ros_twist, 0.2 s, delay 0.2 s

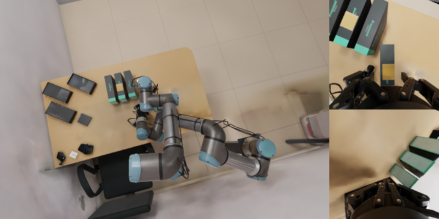R 491 422 49, 79 -7 -61, 53 59 61, 6. L 521 354 121, 0 0 -100, 40 -92 0, 87. Camera 167 325 1441, 17 -4 -98, -22 -97 0

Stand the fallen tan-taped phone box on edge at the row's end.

right_twist: {linear: {x: -0.074, y: 0.021, z: -0.002}, angular: {x: 0.00, y: 0.00, z: 0.00}}
right_gripper: {position: 0.006}
left_twist: {linear: {x: 0.006, y: 0.002, z: -0.068}, angular: {x: 0.00, y: 0.00, z: 0.01}}
left_gripper: {position: 0.076}
